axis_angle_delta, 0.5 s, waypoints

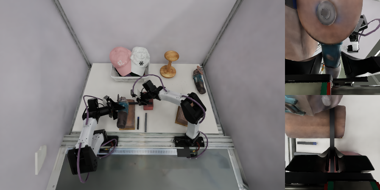R 268 53 83, -3 72 -70, 100 4 0, 14. L 168 165 170, 40 -87 -29, 29 -18 94, 64. Camera -178 15 964, 51 2 -86, 1 -100 -1

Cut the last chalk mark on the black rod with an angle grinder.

right position: 0.0 0.0 0.0; gripper: 0.0
left position: 6.7 6.2 4.2; rotation: 0.85 -0.46 -0.26 20.1; gripper: 2.3
